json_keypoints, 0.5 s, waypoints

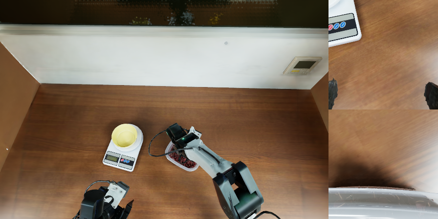R 364 -73 40, 25 -17 -95, -47 -88 3, 24. L 145 188 136, 56 -30 -77, -47 -88 1, 90. Camera 67 19 941, 50 2 -87, 4 -100 0
{"right": {"points": [333.6, -52.8, 154.1, 374.3, -53.3, 39.0, 353.4, -92.5, 40.4]}, "left": {"points": [78.4, 223.8, 228.3, 119.7, 139.0, 135.9, 171.2, 236.3, 135.2]}}

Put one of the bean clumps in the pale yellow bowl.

{"right": {"points": [333.4, -52.5, 168.5, 375.8, -52.0, 54.6, 357.2, -86.8, 54.3]}, "left": {"points": [78.1, 223.7, 228.5, 119.7, 138.8, 136.3, 171.6, 236.2, 136.0]}}
